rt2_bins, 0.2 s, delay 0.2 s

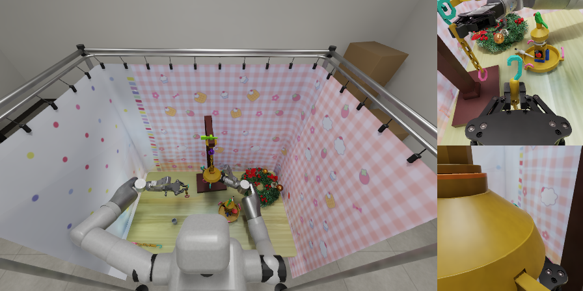R 520 48 270, 34 92 18, 94 -34 0, 11. L 427 163 228, 12 -95 -28, -97 -6 -23, 11. Camera -113 -31 1173, 69 0 -72, 0 -100 1

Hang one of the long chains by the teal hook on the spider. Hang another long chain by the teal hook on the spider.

0 126 129 127 128 128 128 253 128 128 128 128 128 128 254
